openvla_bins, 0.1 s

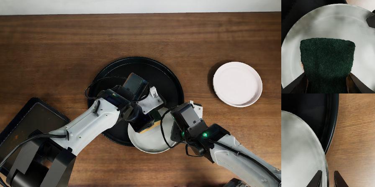R 136 126 864, -11 2 99, 97 23 10, 14. L 23 91 852, 45 31 84, 53 67 -53, 44. Camera 901, 1 -37 -93

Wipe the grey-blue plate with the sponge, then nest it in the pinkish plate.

128 128 128 128 128 128 0 128 128 128 128 128 128 114
